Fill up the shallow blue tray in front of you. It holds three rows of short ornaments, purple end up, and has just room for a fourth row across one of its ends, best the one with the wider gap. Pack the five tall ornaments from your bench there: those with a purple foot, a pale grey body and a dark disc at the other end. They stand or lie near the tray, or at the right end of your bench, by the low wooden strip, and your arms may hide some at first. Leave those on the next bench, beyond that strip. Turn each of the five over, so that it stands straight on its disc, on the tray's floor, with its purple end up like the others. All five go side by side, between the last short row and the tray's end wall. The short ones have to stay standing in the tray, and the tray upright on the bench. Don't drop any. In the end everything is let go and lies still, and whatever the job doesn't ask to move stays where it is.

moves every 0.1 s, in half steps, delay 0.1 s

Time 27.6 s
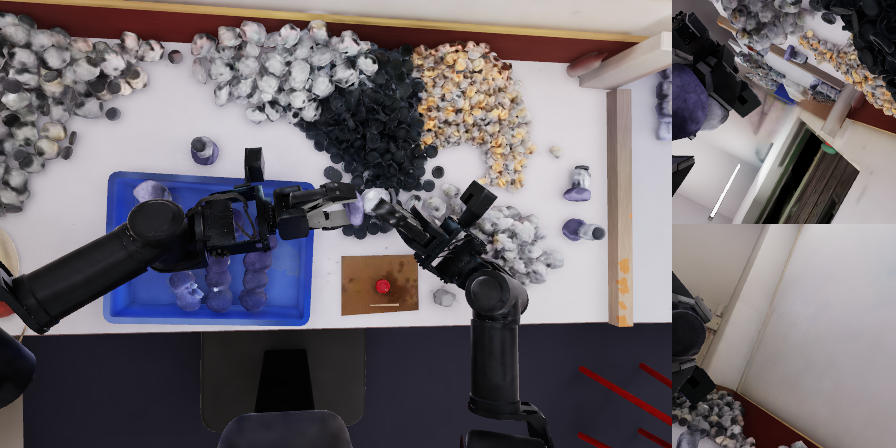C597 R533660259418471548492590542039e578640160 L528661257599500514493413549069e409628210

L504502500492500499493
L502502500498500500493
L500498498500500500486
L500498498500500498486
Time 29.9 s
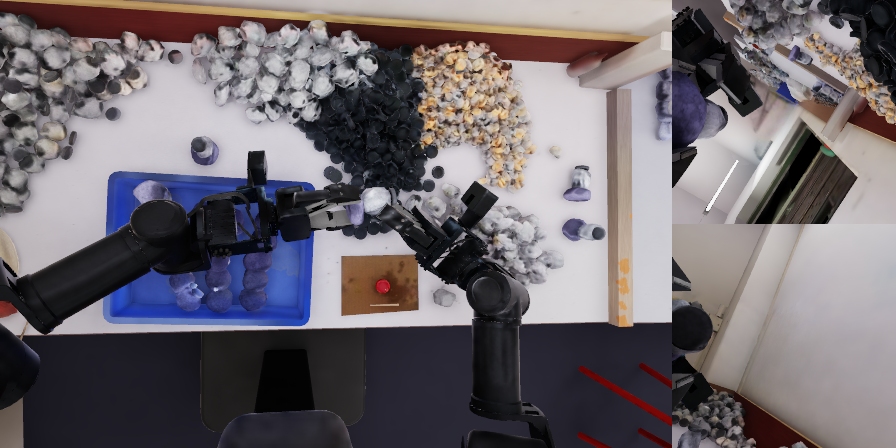C597 R534660258417470548492590542062e579640159 L528661257599500514492416553056e409629209

R560520474499502492500 L461504496503502506490
R560520474497502492500 L462502498503502506490
R562516478499504486500 L458504498503504512490
R567516482498504480500 L452504499506506516490
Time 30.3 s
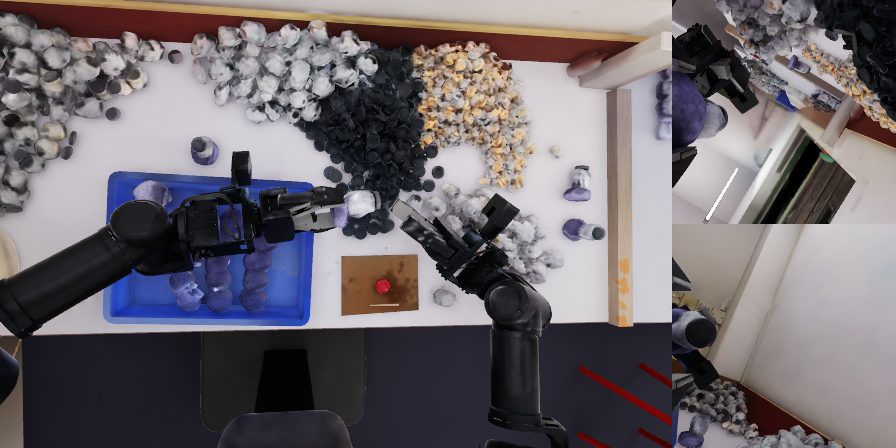C597 R545664254417475549497591541062e585637156 L521662255599504512497415552056e404626208

R571514481500504478500 L446504501506506518490
R571512481500506476500 L446506499506508520490
R571510483500506474500 L446506499508508519490
R571510483500506474500 L446506499508508521490
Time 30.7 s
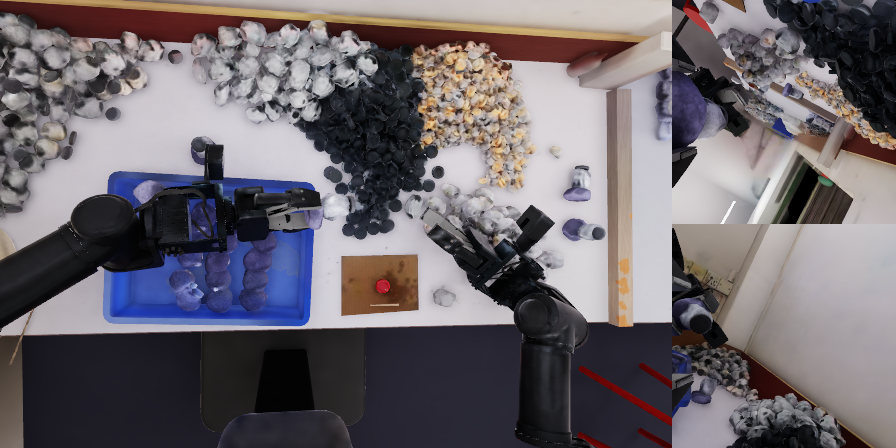C597 R560666250416489553514590541062e591632152 L510664255598517507512413548056e396620208

R571508485498506474500 L445506497506508522490
R571508483498506474500 L444506499506508522490e469476489
R571506483500504474500 L446508499508508521490e473478489
R569508483500504474500 L446506501508506519490
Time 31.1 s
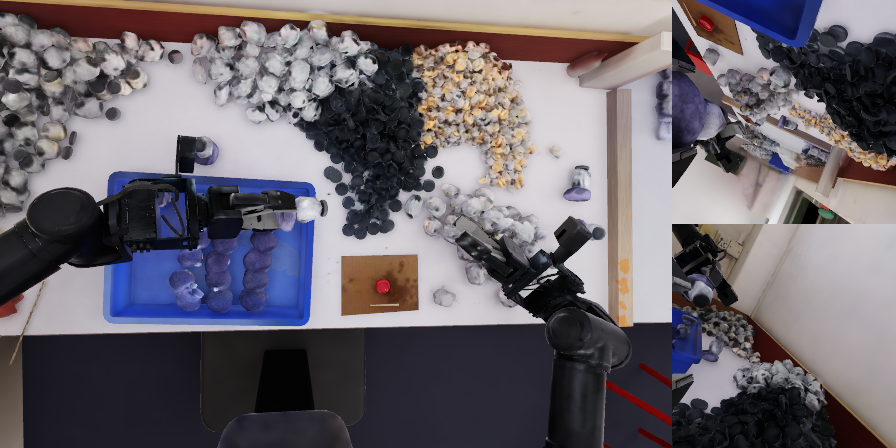C597 R574668247417506556532586539062e597627147 L499666254594533502529414543056e389614207

R571506485500506474500 L443506497506508522490
R569506483498506476500 L444506499508508521490
R571506483498506476500 L446506501508508519490
R571508483500506474500 L446508499506510522490
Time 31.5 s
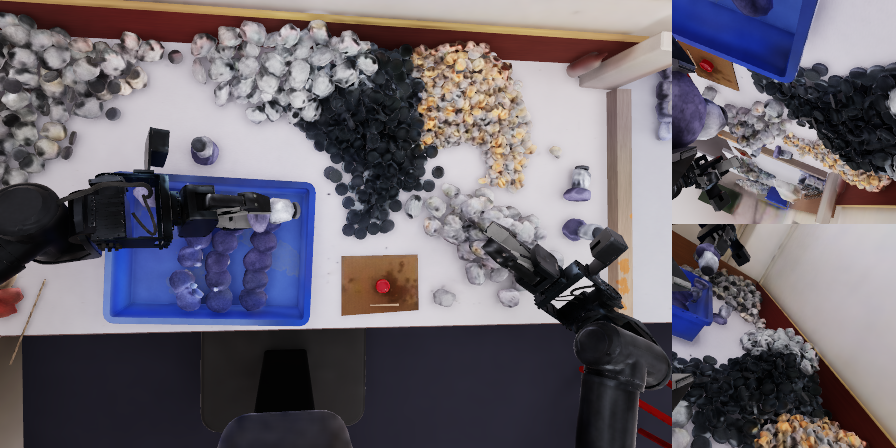C597 R588670244422521559549579536062e602621144 L488668253588547498544418537056e384609205

R571508485500504474500 L446506499508508521490
R571508483498504474500 L446506499508508521490
R573506485498506474500 L443508497506508522490
R571506483498506476500 L446506499508508521490
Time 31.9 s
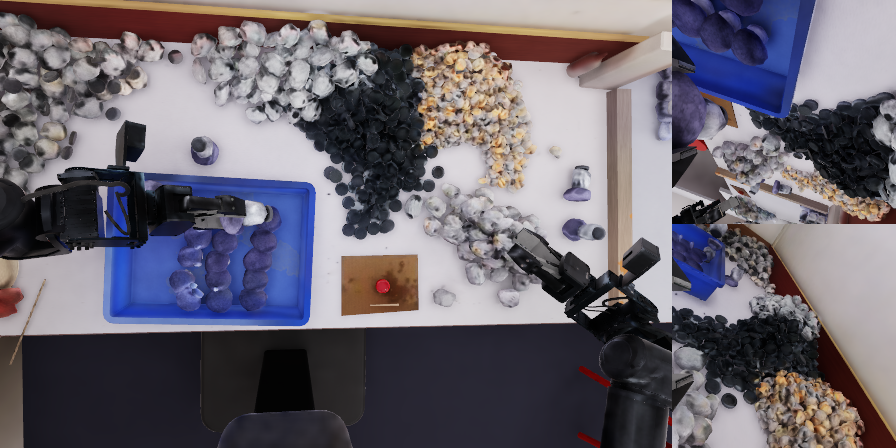C597 R603672242429536561564569534062e605617142 L476670253579561495559425529056e380604205

R571508483500506476500 L444508499508508521490
R573508483500506474500e503490492 L446506499506508522490
R571506483498506474500 L446506499506508522490
R569504487500506476500 L445506497508510519490
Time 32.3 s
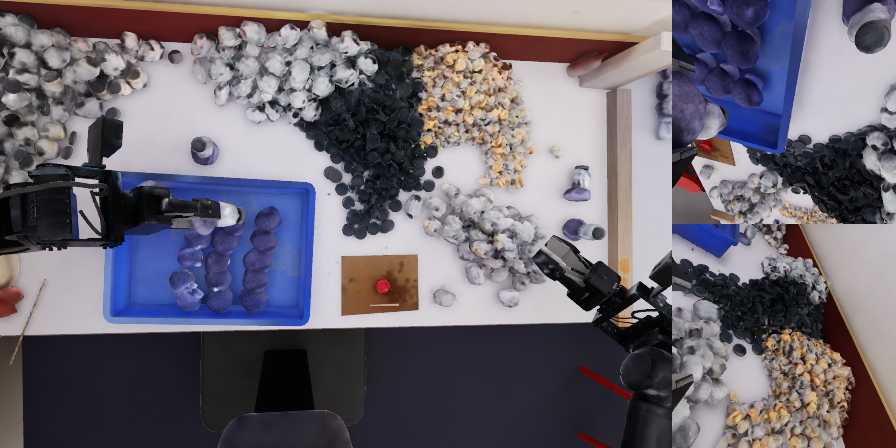C597 R618673238440549564577556531062e607613140 L465672252568573494572434522056e378599203

R571506485500506476500 L443508497508510521490
R571506483498506476500 L446508499506508522490
R571508483498506476500 L446506499506508522490
R571510485500506474500 L443506497508508521490
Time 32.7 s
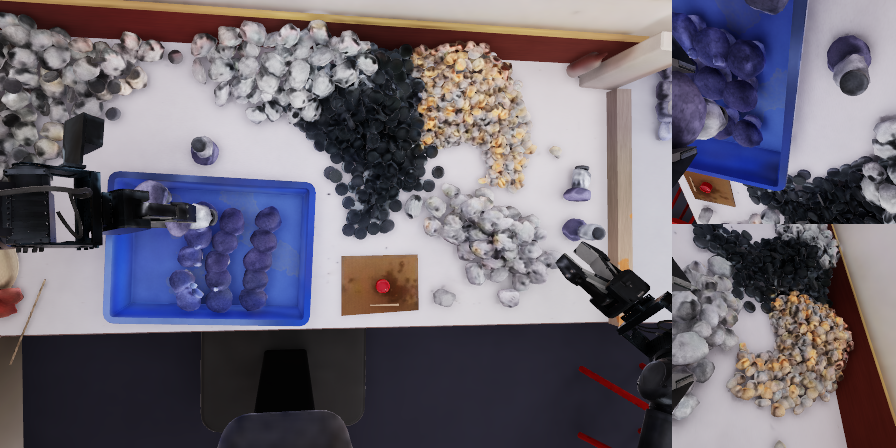C597 R632675235452559565587541527062e608611139 L454674251556583493583446513056e375595202

R569510485500506476500 L445506497508508521490
R567514486498506478500 L445506497506508522490
R569522485498506476500 L448506499506508520490
R567524486500504476500 L446508499506508520490
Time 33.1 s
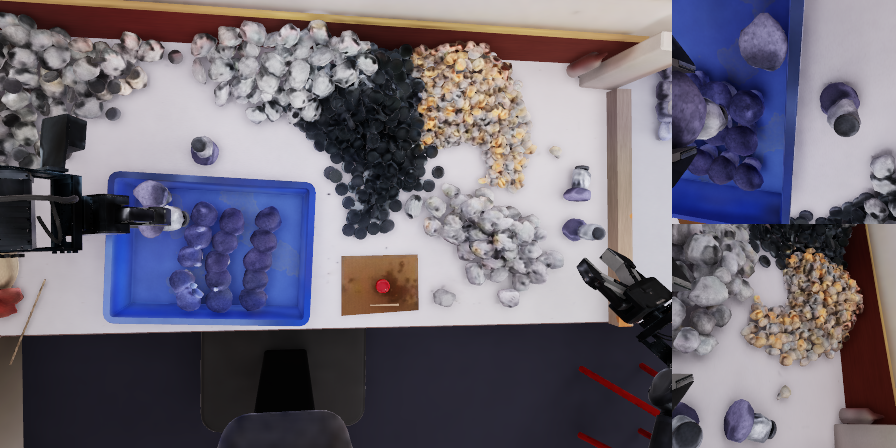C597 R647678232467567566594524523062e609610139 L442676251541591495591459506056e374592200

R537514492501502486500 L468504499503504514490
R532514495499504490500e497512508 L474502498503504510490
R538518496499504486500e497514512 L470502497505506512490
R536516497501504488500 L468504499505504512490
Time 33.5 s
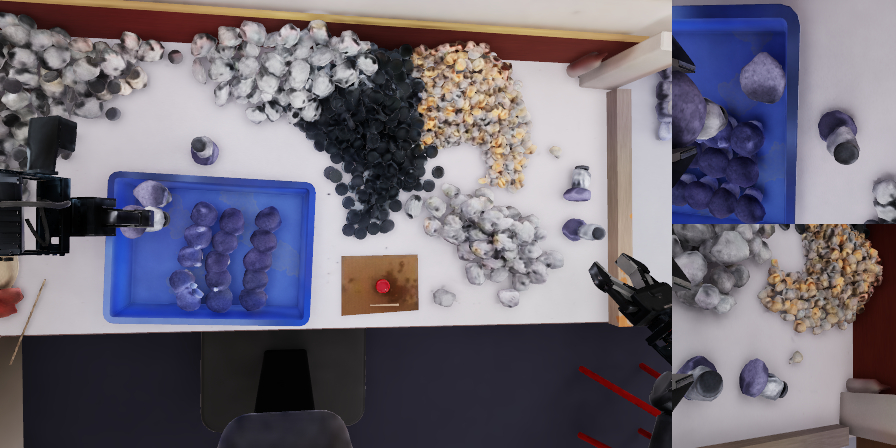C597 R657682230477571566597512520062e609611141 L435677251532595496595468500056e373591199

R528514497501502490500 L476502498503504510490e497504492
R524512498501502492500 L478502498501502508490
R516508498 L486504499500500504490
R514506499500500496500 L486504497501502506490
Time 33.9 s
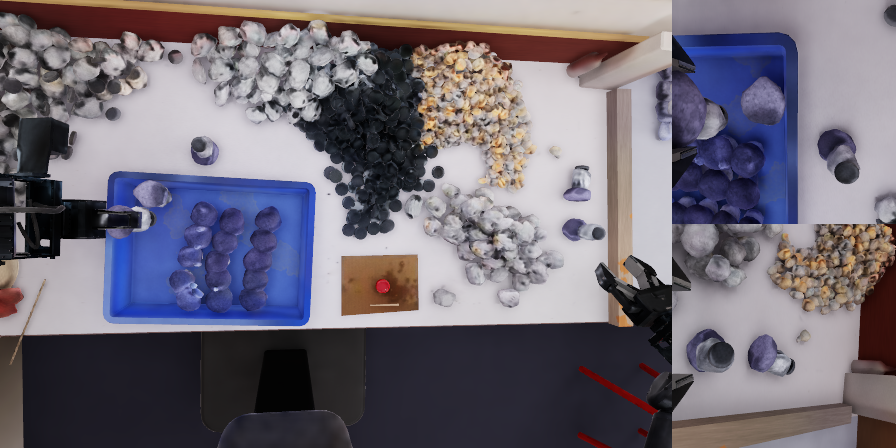C597 R663685229483572567598506518062e609612143 L430677250526597497597474497056e372591198

R512506501499500494500 L486502499
R512506501 L488502499502502504490
R512506499500502496500 L488500499
R512506501499502494500 L490500499502500504490
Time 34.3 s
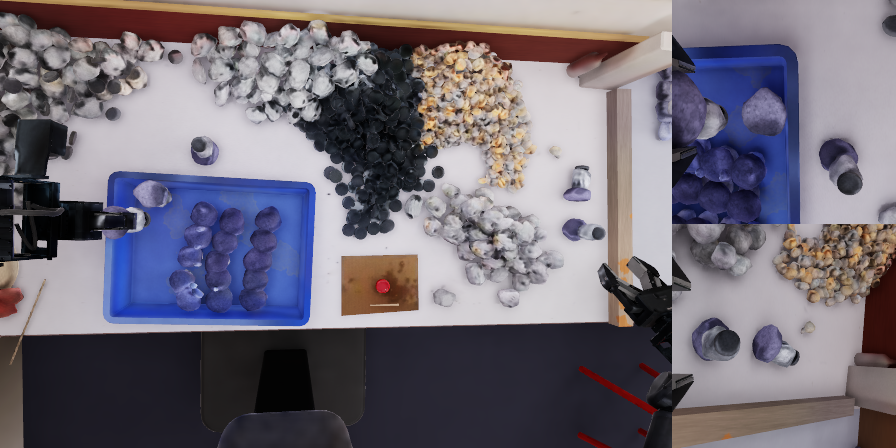C597 R665686228486573567598503518062e610612144 L428678250522597498597477496056e372590198

R506504501 L490502501
L496500498
hold
hold
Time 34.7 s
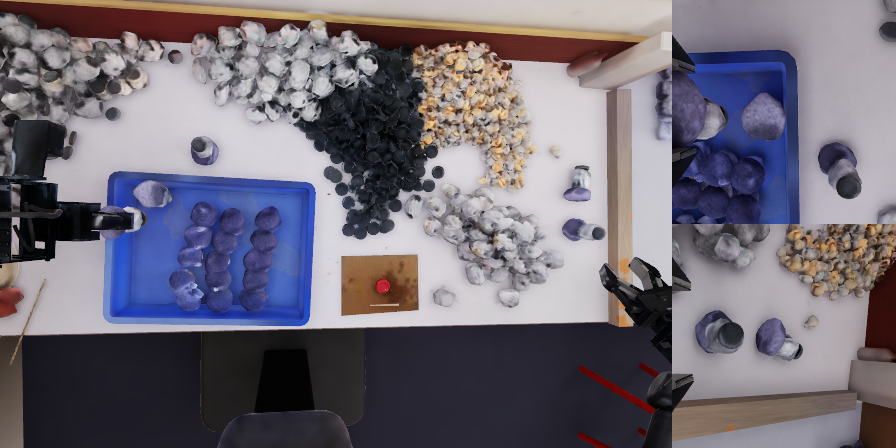C597 R667687228488574567599500517062e610613145 L427678250521598499598479495056e372590198

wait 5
R499508508 L502512500499500506490
R497518514 L504524502499502512490
R495534533 L516546498500502518490
R494546545 L518564498500502526490
R495528533 L517544492500502516490
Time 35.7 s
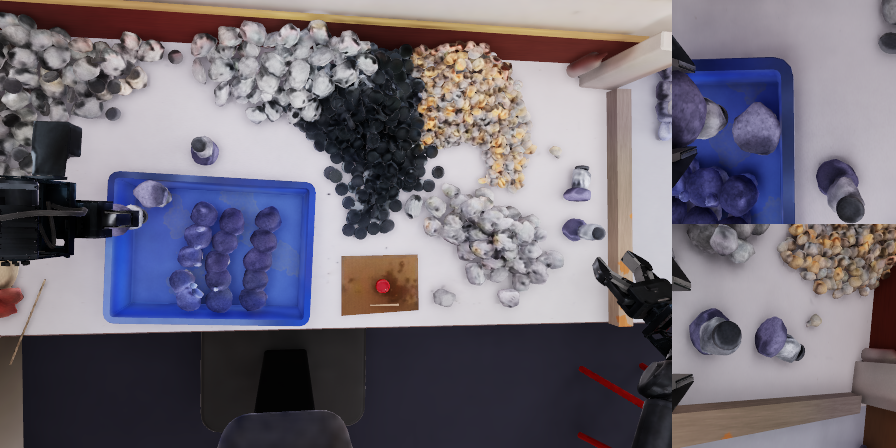C597 R666692232488574566599500517062e610615149 L427684251508600500600492495056e374594200

R497522530 L512538495499502506490
R499528530 L502542502501500508490
R493528533 L508542497499500506490
R496518526 L506530495
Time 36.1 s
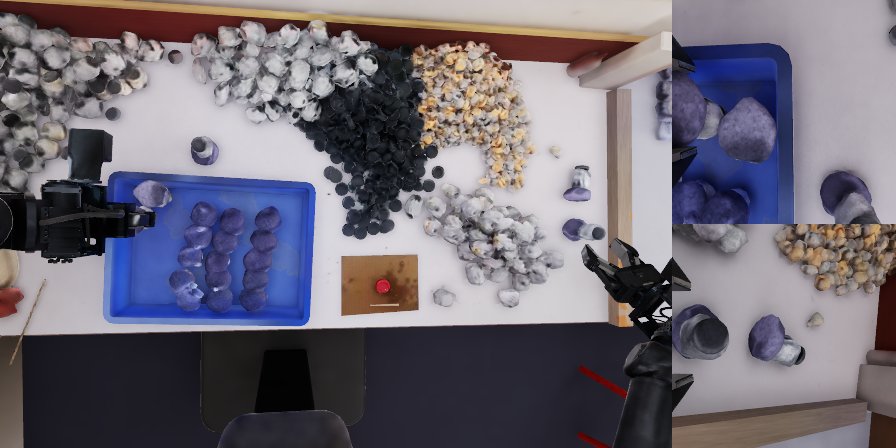C597 R665698238488574566599500517062e610618156 L429693251501600500600499495056e377599203

R498514522 L502526498
R500514518 L500524498
R500512516 L502522498
R499510514 L502518500
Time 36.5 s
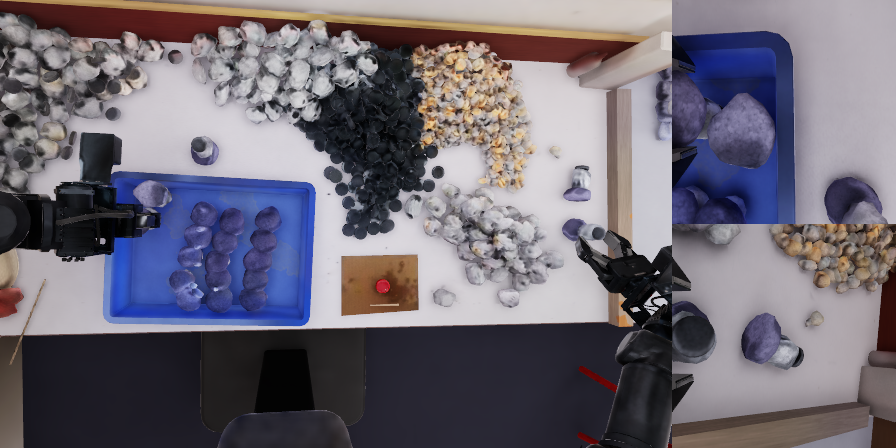C597 R665702241488574566598500517062e610620161 L429697251501600499600499495056e379602204

R499508514 L502516498
R499506510 L500514498
R499506510 L500514498
R499510508 L502514500
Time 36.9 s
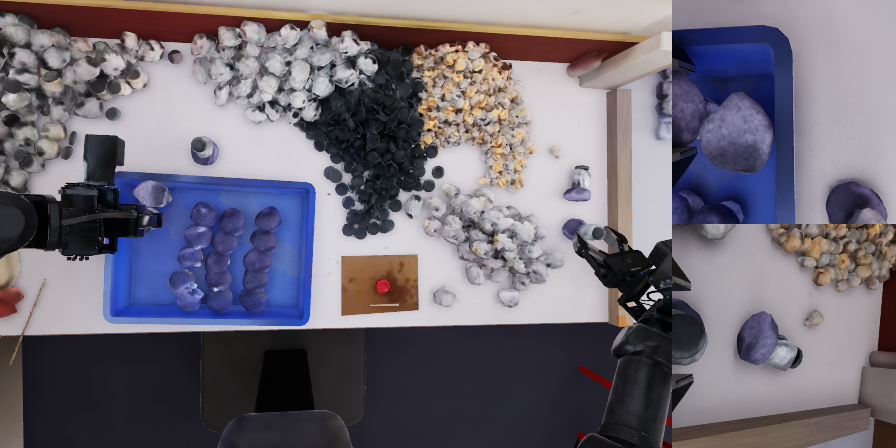C597 R665704243488574566599500517062e610621165 L429700251500600499600500495056e380603204

R499506506 L502510500
L502508498
L502508496
L502508496
